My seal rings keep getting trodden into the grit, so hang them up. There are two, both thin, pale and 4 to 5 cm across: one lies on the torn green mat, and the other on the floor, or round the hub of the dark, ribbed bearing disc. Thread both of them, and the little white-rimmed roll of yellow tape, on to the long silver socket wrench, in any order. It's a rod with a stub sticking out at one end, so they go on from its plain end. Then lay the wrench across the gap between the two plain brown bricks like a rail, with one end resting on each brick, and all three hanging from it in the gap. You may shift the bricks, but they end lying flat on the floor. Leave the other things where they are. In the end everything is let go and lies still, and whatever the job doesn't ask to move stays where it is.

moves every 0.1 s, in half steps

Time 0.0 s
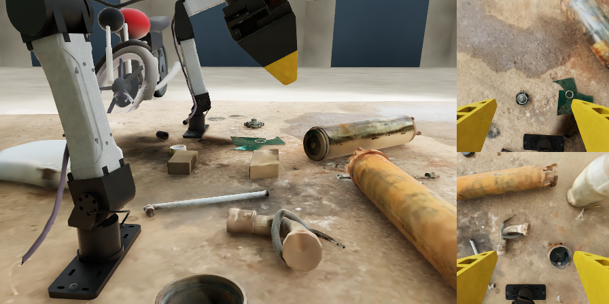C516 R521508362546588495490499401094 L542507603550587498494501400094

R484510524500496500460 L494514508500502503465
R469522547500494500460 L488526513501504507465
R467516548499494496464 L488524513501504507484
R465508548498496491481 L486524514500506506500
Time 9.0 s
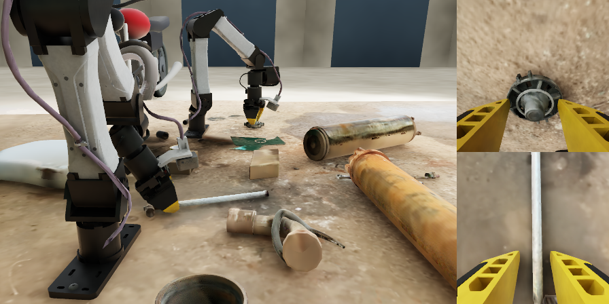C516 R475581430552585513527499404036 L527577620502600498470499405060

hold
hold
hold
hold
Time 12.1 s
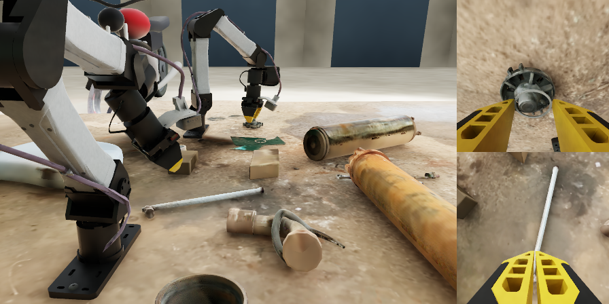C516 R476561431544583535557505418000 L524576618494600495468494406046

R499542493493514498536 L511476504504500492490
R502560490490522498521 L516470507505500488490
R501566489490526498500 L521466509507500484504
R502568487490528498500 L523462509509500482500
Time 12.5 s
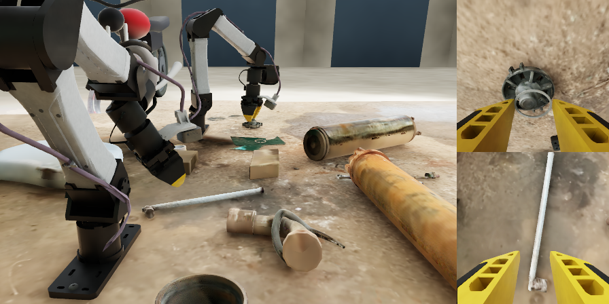C516 R476569430546585527550501413036 L524574618496600496468495406045

R504560489493526498500 L523462509509500482490
R504544489495522497500 L522466510507500484490
R502538487497516497500 L521466509507500484490
R502534490499512496500 L521466509506500485504
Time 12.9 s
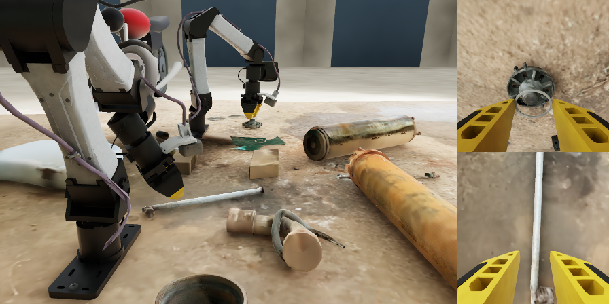C516 R476575430548585521540500408036 L524572618499600497467497406045

R502534487496508495500 L521466509506500485500
R502532487495506497500 L521468509507500486490
R501528489496506495500 L521468509507500486490
R501526489496504495500 L521464509507500484490
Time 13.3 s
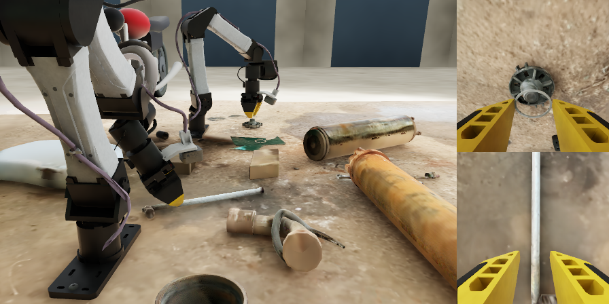C516 R476578430548586519537500407036 L525571618501600498467499406045

R501526489496502495500 L521460509509500482504
R501524489496500495500 L521458509507500481500
R501518489493500495500 L519466507507500484490
R502514487493500495500 L516472507505500488490
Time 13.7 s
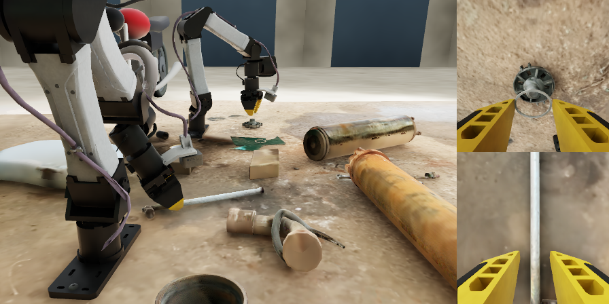C516 R476580430548586518537500407036 L525568619506600500467502406046

R501512489496500495500 L516476507505500490490
R502510490 L516478507505500490504
R502510490 L516478507505500490500
R501506492 L516478507505500490490
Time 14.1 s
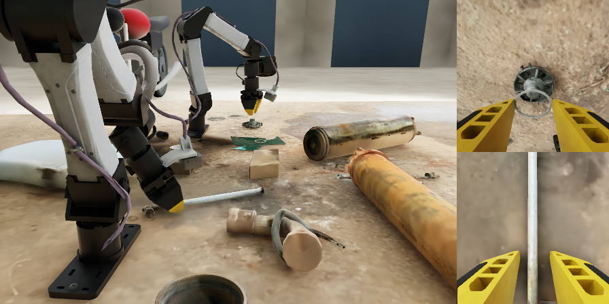C516 R476581429549585518537498407036 L525568619506600500467502406046

R500504494 L515478506505500490490
L512482505504500492490
L508490504502498496504
L504496502
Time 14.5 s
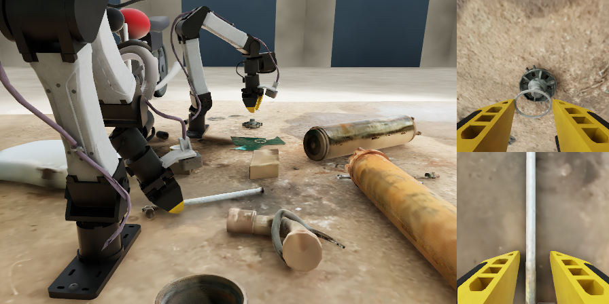C516 R476581429550585517536498407036 L527566619510599502467505406046

L503500500500500500490
hold
hold
L499502498498498501504
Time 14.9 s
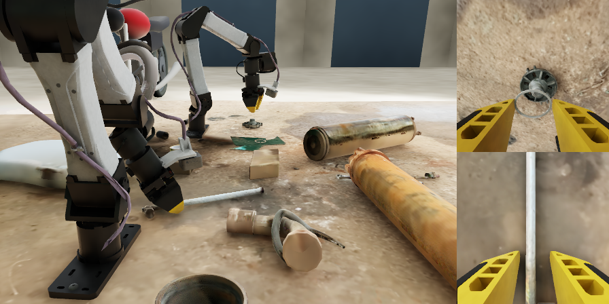C516 R476581429550585517536498407036 L527565620510599502467506406045

R499502498500500500464 L516488484496506495500
R499502498500502500464 L531474469494512490490
R499502498500504500488 L544466447491520484490
R499502498501504502491 L549464430487522482490
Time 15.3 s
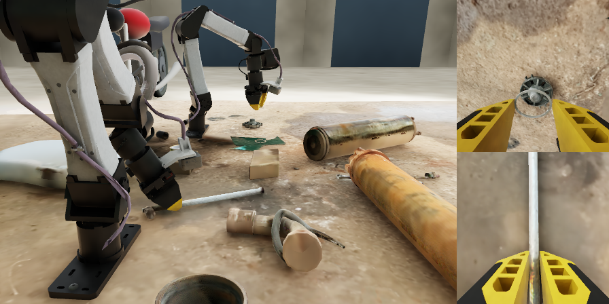C516 R476581429551584518537498407010 L531562617514599501462507408045

R499502498501506502491 L545466426487522482504
R499502498500504503491 L541466421485520482500
L534468416483520483490
L531470416483520483490
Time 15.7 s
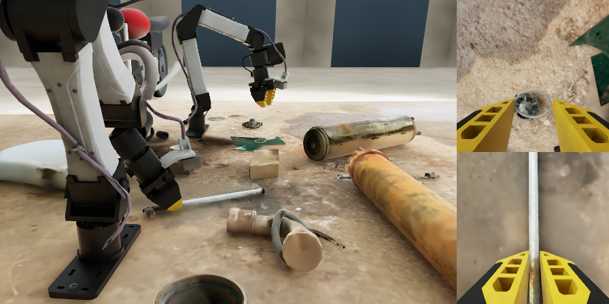C516 R477581429551584518536498407010 L538557603522597493449505414046

R499492498 L526470413482522481490
R500482500 L525470411480522480504
R500474503 L522472411480520480500
R499456511504492502491 L512474409480520483490
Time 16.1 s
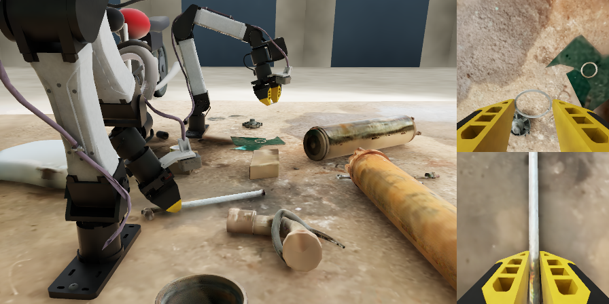C516 R476581426551585513535494407010 L542553590530594483439505421046

R500438521508486501491 L502476407479522484490
R500426531513482500491 L495480407480522486490
R506420542516474497491 L485486408480522488504
R512418542516468491491 L474496407479522491500
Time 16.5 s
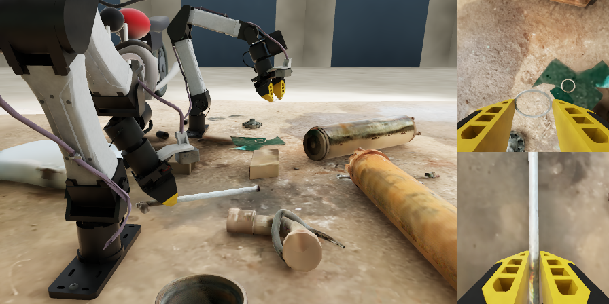C516 R475576425546587517542495409010 L543548575537588471430507429046

R515420537515464490491 L468504412481520496490
R516420534514462488491 L459508414479522497490
R516418534512460490491 L455510415479522497490
R514416535514460488491 L450510419480522498504
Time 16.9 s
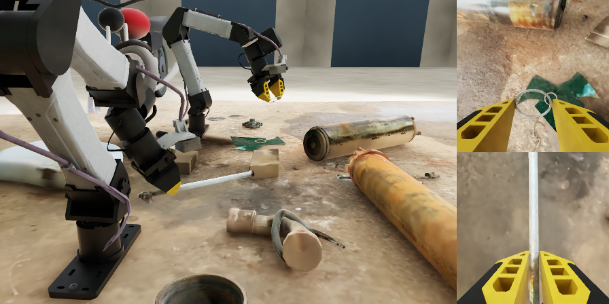C516 R475571426543587525555497417010 L539545561539582459421506439045

R515414537514458488491 L446510420480522501500
R517414535514458488491 L443512423480522501490
R516414534514458488491 L441514427480522501490
R515412537515456487491 L436516431480522501490
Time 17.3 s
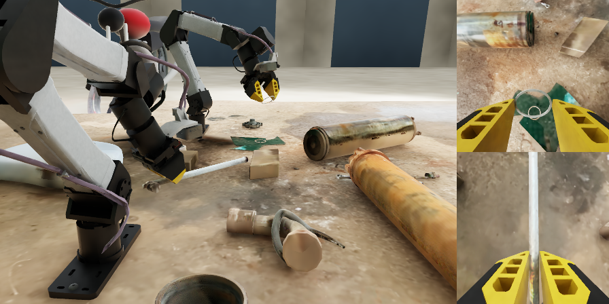C516 R476565427538587533568498427010 L532544548537576446414505449045

R515410537517454489491 L432518432480522501504
R515410537517456489491 L430518436481522503500
R518412540518454487491 L427520438483522504490
R522416544519452489491 L426520440483524504490
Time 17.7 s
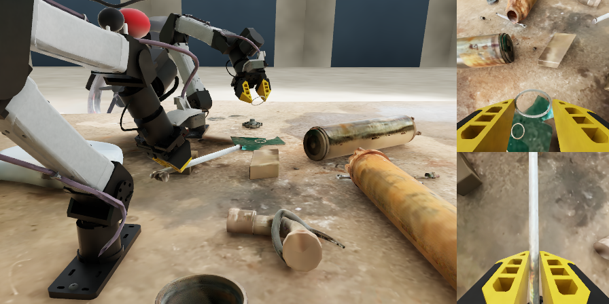C516 R478560429531586539579500438010 L523543536532567433408505460046

R523418546519452489491 L427522444485522504490
R525428552521450488491 L425524448485522504490
R526436556521448488491 L425524448484522506504
R528442555522450486491 L427526454485522504500
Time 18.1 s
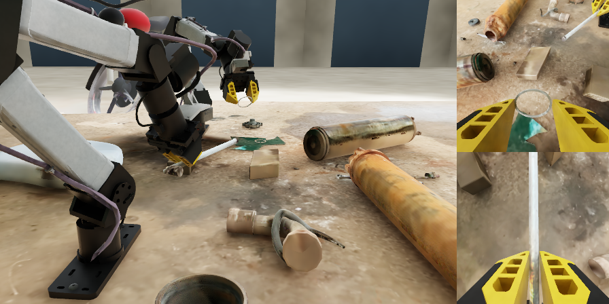C516 R482559432523586545587502451010 L512542525524558422404504473046

R529446556524448488491 L426528455487522506490
R529448556525448487491 L423530455487522506490
R528450558527448485491 L425528458488520505490
R526450556527448485491 L435534458490518506504
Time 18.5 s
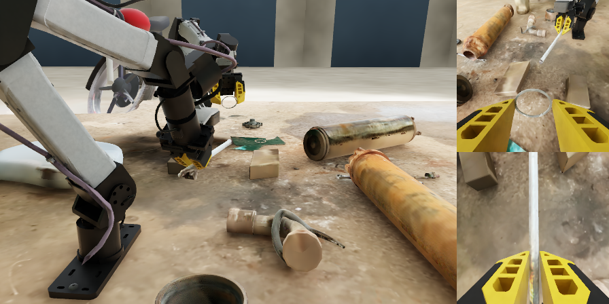C516 R486561435513586549594505467010 L501540515513547413401503487045

R526448556528452487491 L447540459494516508500
R527446553528456487491 L456548466498514507490
R524444550530460485491 L462548474501512507490
R522440547528466484491 L470542486502510506490
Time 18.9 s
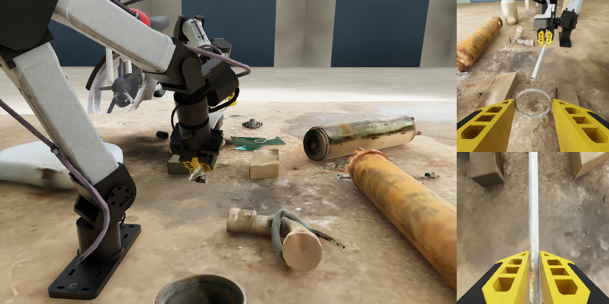C516 R488563438504585552598507481010 L495541507506541409400502495045

R523440546528468484491 L480540488505506506504
R526442546527470485491 L488538489507504505500
R529442546528470487491 L491538489507502505490
R526444546528472487491 L494528487505500503490
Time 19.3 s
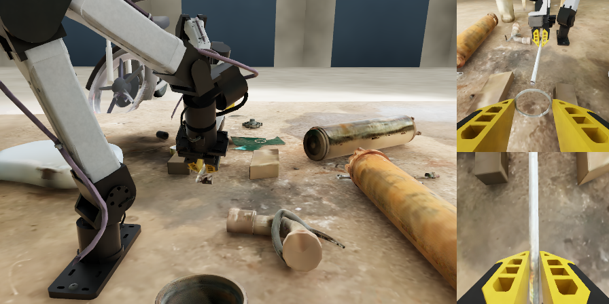C516 R490564439499584554599508489010 L493545505503543410400500497046

R525442545528472487491 L496520485
R525442545528474487491 L497514484501500502504
R526442543528474487491 L500506482
R522442542528478487491 L500502484500500500490
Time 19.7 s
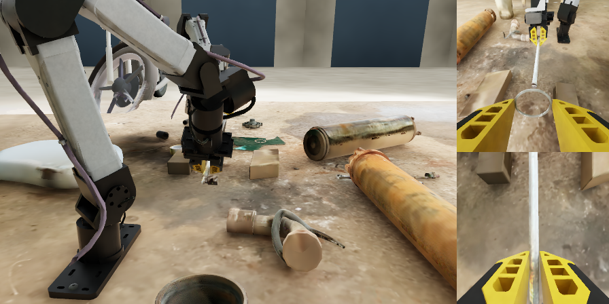C516 R491565441495584555600508496010 L493547503503544410400500497046

R519440539528482487491 L498500488
R518438537527484488491 L499498493
R518438534527486488491 L498500494500500500504
R518438534527488488491 L499500496
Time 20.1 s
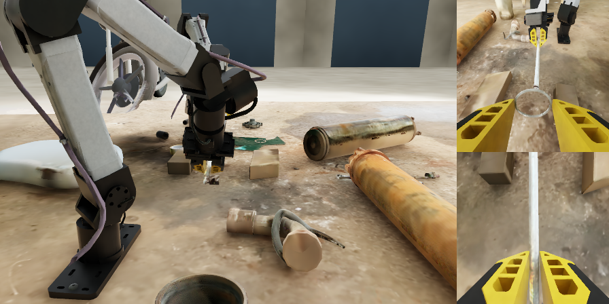C516 R491565441495583556600507499010 L493547502503544410400500497046

R518440534525488489491 L499502496500500500490
R513446531521490490491 L499502496
R504462520516492494491
R498480510510494497491 L500498497497500500504
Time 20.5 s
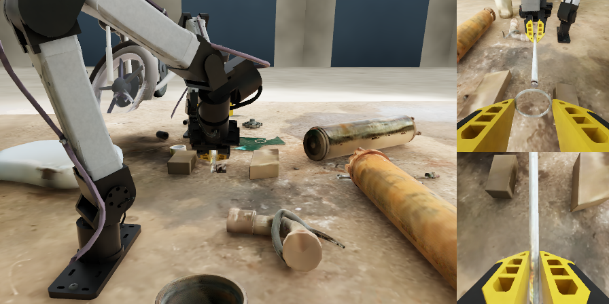C516 R494559445496578562600503503010 L493547502503545411400500497045

R495488504507498499491 L502496499
R498492501 L500500500500500500490
hold
hold
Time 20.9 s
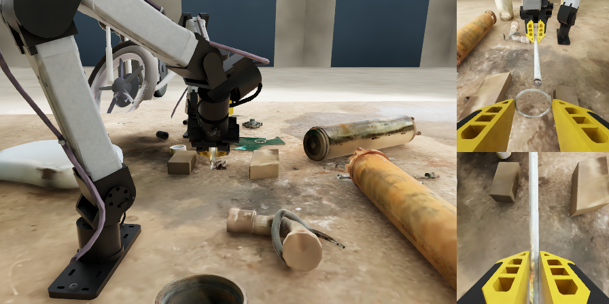C516 R493557446495576565600502504010 L493546501503544410400500497045

R500504497 L500502503500500500504
R499504498
R499504498 L500502503500500500490
R499504498
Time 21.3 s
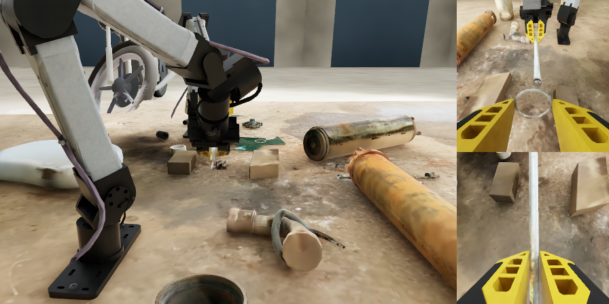C516 R493557446496576565600502504010 L493546501503544410400500497045

R499504498
R499504498 L500502503500500500504
R499504498
R499504498 L498504501501500502490
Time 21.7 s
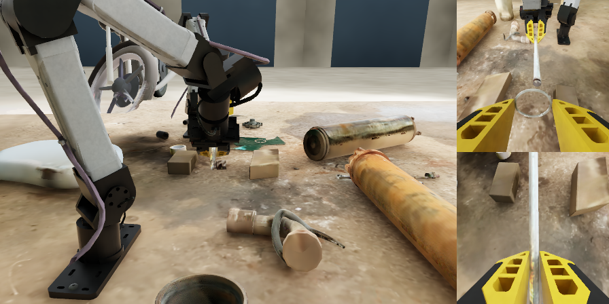C516 R493557446496576565600502504010 L493546501503544410400500497046

R499504498 L495506494506500500490
R499504498 L491510486508502501490
R499504498 L493510470507502499504
R499504498 L497504453
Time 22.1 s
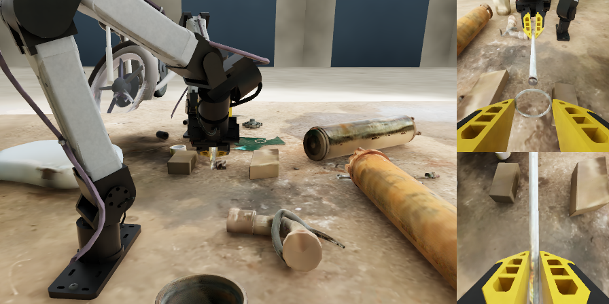C516 R493557446496576565600503504010 L491549499502547412400499498045

R499504498 L500500453499498498490
R499504498 L504496458
R499504498 L505494462
R499504498 L506494461499498498504
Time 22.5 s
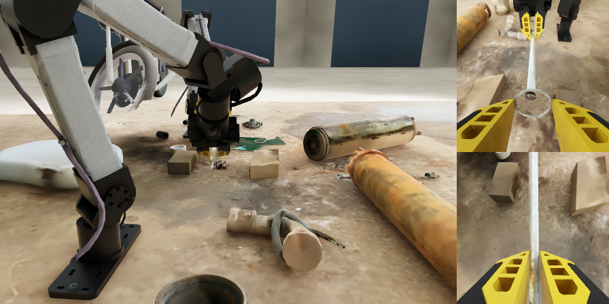C516 R494557446496576565600502504010 L491550494502548412400500497045

R499504498 L504496458502498499500
R499504498 L504496452504500499490
R499504498 L503498445516500500490
L504502442527500501490
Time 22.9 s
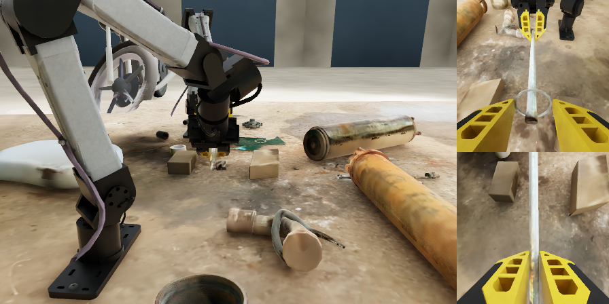C516 R493558446496576565600503504010 L492552487501554416400499497045

L504500436528500500504
L506496432527500498500
L506496451516500497490
L505498456512500495490
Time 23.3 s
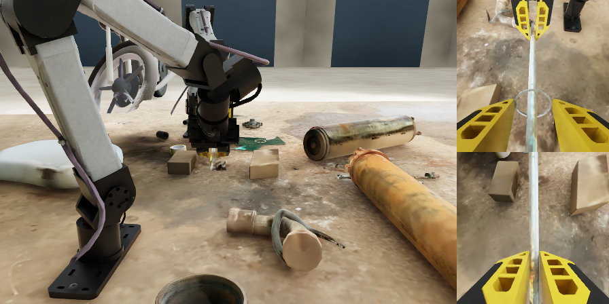C516 R493558446496576565600503504010 L492552478501566425400498497045

L503502463512500495490
L502504459512500495504
L501504470507500496500
L504504473505500496490
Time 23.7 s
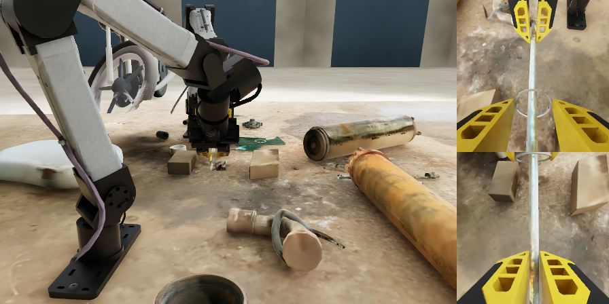C516 R493558446496576565600503504010 L492552474501570429400498496046

L502504475
L501504473
L499506477502502499504
L499506477
